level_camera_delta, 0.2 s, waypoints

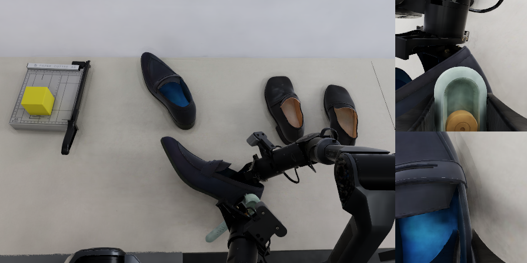R 134 815 288, -78 61 -14, 50 75 44, 7. L 148 751 191, 25 60 76, 66 47 -59, 42. Camera 859, 3 88 47, 100 -4 0

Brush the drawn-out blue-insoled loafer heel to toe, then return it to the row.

R500500500500500500493 L490500515500499497458
